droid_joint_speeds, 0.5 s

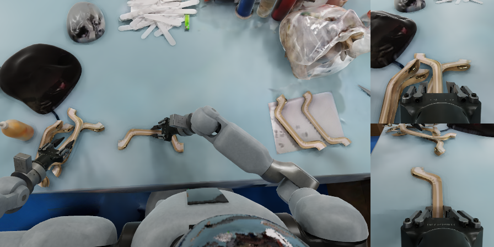R joints -52 75 -21 93 -11 -35 -46, 337 164 10, 8 71 -70, 99 -10 0, 23. L joints 72 13 40 -101 -82 -29 6, 316 491 55, 67 -22 -71, -31 -95 0, 41. Camera 107 37 1015, 25 -2 -97, -6 -100 0

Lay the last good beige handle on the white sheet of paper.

[-0.12, 0.00, 0.33, 0.38, -0.35, -0.21, -0.47, 1.00, -0.16, 0.27, 0.19, -0.18, -0.07, -0.05, 0.10, 0.57]
